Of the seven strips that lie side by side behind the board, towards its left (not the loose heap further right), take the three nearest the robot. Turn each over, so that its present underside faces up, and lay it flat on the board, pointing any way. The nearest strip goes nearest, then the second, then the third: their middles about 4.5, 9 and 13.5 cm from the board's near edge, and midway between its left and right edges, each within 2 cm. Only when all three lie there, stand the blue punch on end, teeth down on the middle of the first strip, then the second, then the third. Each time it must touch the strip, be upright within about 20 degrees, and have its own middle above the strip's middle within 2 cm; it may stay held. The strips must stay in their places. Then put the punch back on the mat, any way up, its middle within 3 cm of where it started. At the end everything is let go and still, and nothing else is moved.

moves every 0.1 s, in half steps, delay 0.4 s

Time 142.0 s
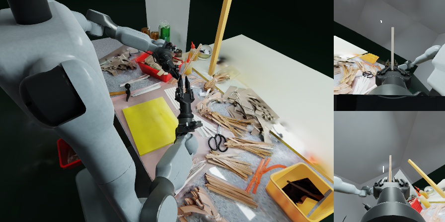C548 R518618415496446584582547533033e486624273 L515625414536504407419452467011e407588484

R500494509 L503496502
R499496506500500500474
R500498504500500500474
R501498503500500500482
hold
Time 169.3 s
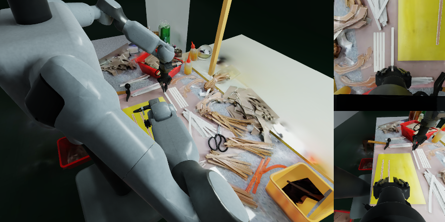C548 R477678390476582552591500541023e516588266 L496694471500600500409500460011e423573485

R508492502509504505500 L500482500490496497490
R517482503516506512500 L501466498481494496490
R535474495521508516500 L502438504472494496490
R546464496523510520500 L505420498465492494490
R553464496525512521500 L509410500465490492490
R553464496526512519500 L510414494465490492490
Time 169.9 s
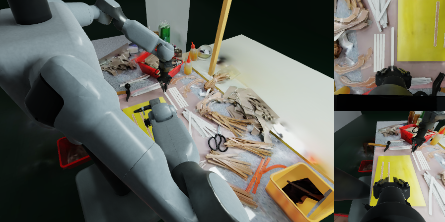C548 R477676392474578557591501540023e516587264 L496692470500600496409499458011e421573485

R551466495525512521500 L513418477463492493490
R549464495525510521500 L516422472465490494490e476508502
R549464498525510521500 L520430461465490494490e481512501
R547462499525510521500 L521436447463492493490
R546464501525510521505 L520444445465492494490
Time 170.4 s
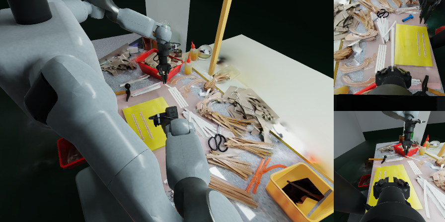C548 R487664394467556576594509534023e511579254 L497672466506593465412489454011e412568489

R545464502528510520505 L522444441465492494490
R544462504528510520500 L521448438464492495490
R541462505527510522500 L520450436464492495490
R539460508527510522500 L521454434464492495490
R538462510528508523500 L522454432463492493490
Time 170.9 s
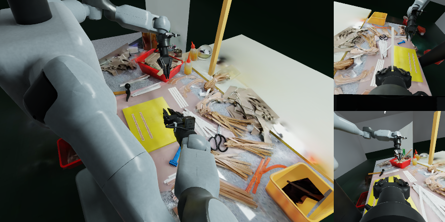C548 R498652395466528590594519530025e509578252 L502654454515576437415478453011e408570489

R537460512528508523500 L522454429463492493490
R536460514528508520500 L522454429464492495490
R531456518529508521500 L523454428462494494490
R531456522529510521500 L523454428463494493490
R522458531528508523500 L520460436464492495490
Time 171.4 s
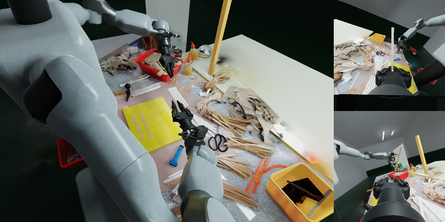C548 R509640397472497596591530528027e509584255 L508640437525550417417466455011e407575488

R515458538528508523500e477574533 L518460439464492495490
R506460547531508522505e467586541 L513472452469494494490
R500464548531508522505 L509482464475496495490
R493482533519504515500 L505492482487496499490
R492486526515504511500 L502500492
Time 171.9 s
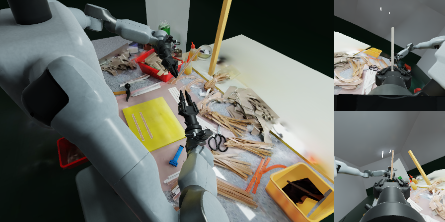C548 R518627402483469593587540529027e509595261 L514627421533519407418456462011e406583486

R499486522516506512500e462554527 Le498510496
R493484528511502509500e462550522
R495486525504500505500
R498486520
R497488517
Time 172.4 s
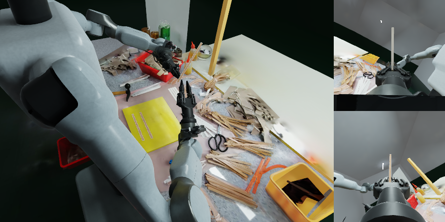C548 R519621410494450586583545532032e504609270 L515624415536505407418453466011e406588484

R497492510e481518505
R498494508e476520502
R501494507
R497494510
R497494510
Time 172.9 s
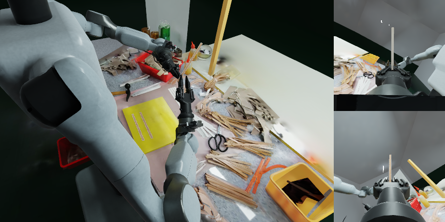C548 R518618415496447585582547533032e500615273 L515624415536505407419453466011e406589483

R497494510e484514505
R497494510e481516505
R500496504502502501475
R499500502501500503475
R498500499502500501482
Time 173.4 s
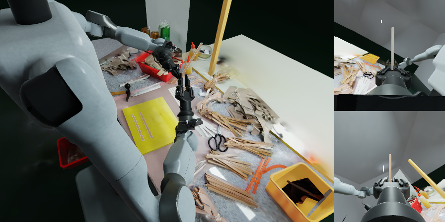C548 R518617417496447585582547533032e497617274 L515624415536505407419453466011e406589483

hold
hold
hold
hold
hold
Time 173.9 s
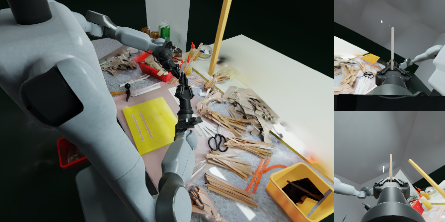C548 R518616418496446584582547534011e495619274 L516624415537505407419453466011e406589483

hold
hold
L500498500498500499514
L500500500498500499510
L500500500500500500508
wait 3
R496506491491498495490 L496500516
R496516479484494488490 L490500529
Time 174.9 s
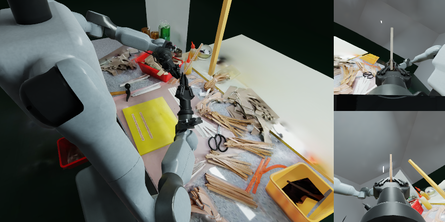C548 R518616418496446584582547533011e495619274 L515624414536504407418453466020e406589483

R491536467476492482490 L484500553505494498500
R483548465472490477490 L482502568510488499500
R473554471469490478490 L475502573515482497500
R471554474469490478490e512456463 L471502567518480496500
R466552479472488477490e509460468 L463504562517480498500
R468554480472490477490 L460508558515480497500
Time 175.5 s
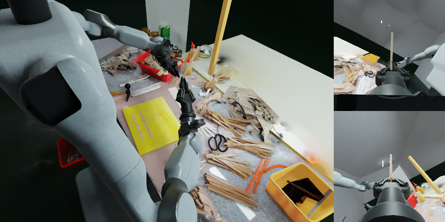C548 R517621414489458590585543531011e497613268 L513624421538506408419454464020e402587484

R467556481471490479490 L455514555517480498500e415476496
R464552482471488479490 L454516552517480498500e415474491
R466552483472488477490 L454514550515478497500
R466550483472488477490 L451516550517480498500
R465552485472490477490 L456514542517480498500
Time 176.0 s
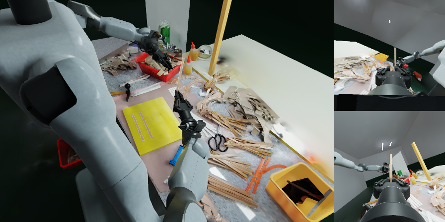C548 R509637409476487596590534527011e501603260 L505625438554518418426463444020e384579487

R464552486472490477490 L464512535518480496500
R462552485472488480490 L471510523514484499500
R462550485472488480490 L477510517512486500500
R466550487472490477490 L487506506507492499500
R464548486473488478490 L493506501
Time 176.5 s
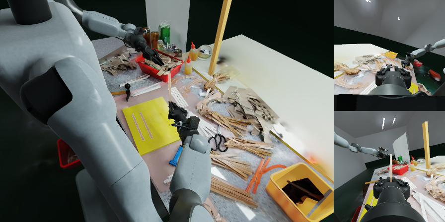C548 R501652405468518593593523527011e503595256 L494628451569528433438475426020e366570484

R463548488472488480490
R466552490472490480490 L498504503
R465548494475488479490 L498504503
R465550494473488478490 L498504503
R467548497474488481490 L499502502
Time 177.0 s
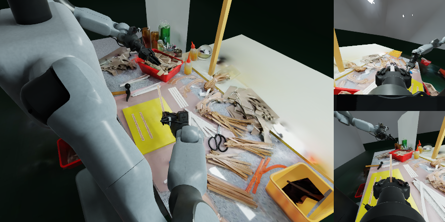C548 R493667400467549581594513531011e505592256 L491629453574531440444481420020e359564482

R469540503479490484490
R478530506486492488490
R481524505489492491490
R487522502491494492490
R487520502492496493490e518502524
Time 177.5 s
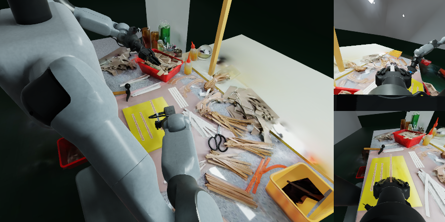C548 R487682396473573562593504536011e508596261 L491629453574532441444481420020e359564482

R490518501493498496490e519498523
R493512501495496497490
R496508502
R497510501
R496510500
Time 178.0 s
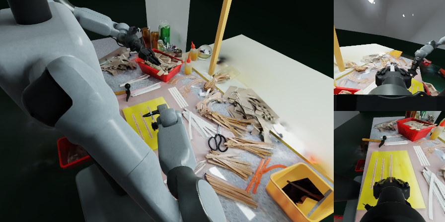C548 R484689396476581554592501540011e510600267 L491629453574532441444481419020e359564482

R496510500
R491510500e511492509
R494508499e516488509
R498502499500498500514
R504500500501500498514
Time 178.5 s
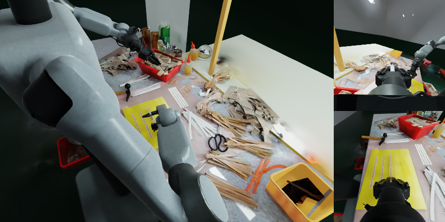C548 R484692396477582553591500541011e512600270 L491629453574532441444481419020e359564482

R500500500500500500511
hold
R496500500
hold
hold
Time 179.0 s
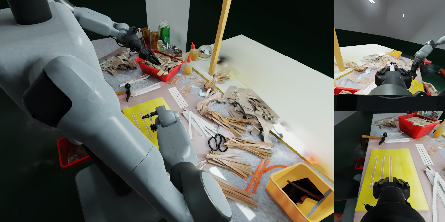C548 R483693396477582553591500540021e513599271 L491629453574532441444481419020e359564482

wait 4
R502468497
R504438493
R514422487495508497500
R521424480489516499500
R528434470485522498500e579372527
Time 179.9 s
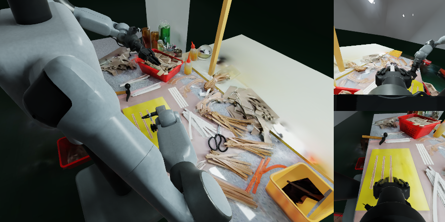C548 R483692396476582552591501541023e514598271 L491629453574532441444481419020e359564482

R550450452478524494500e586346539
R563464442474526492508
R568468442476526493508
R545480466487516495506
R544488467486516497505e514438515
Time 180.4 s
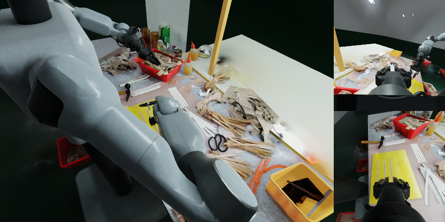C548 R484677390480586547596507529023e522583271 L491629453574532441444481420020e359564482

R542494450479522500500e514428520
R538492469487514495500
R540492470487516495505
R539496451479524500500e505450512
R533496466487516499500e506450517
